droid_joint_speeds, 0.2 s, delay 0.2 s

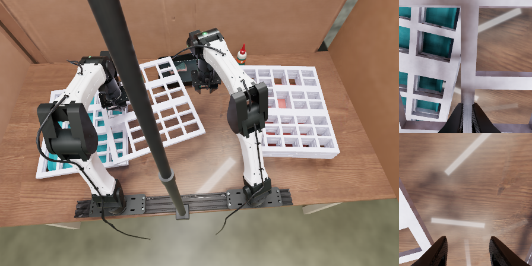R joints 22 123 124 -91 0 21, 388 -92 182, 6 -1 -100, 3 -100 1, 38. L joints -3 104 88 -71 -2 -22, 349 239 144, 6 1 -100, 32 -95 1, 8. Camera -162 -45 873, 47 -2 -88, -5 -100 -1

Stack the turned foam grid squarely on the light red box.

[0.00, 0.00, 0.00, 0.00, 0.00, 0.00, 0.59, -0.36, 0.22, 0.32, -0.08, 0.00, -0.06, 1.00]
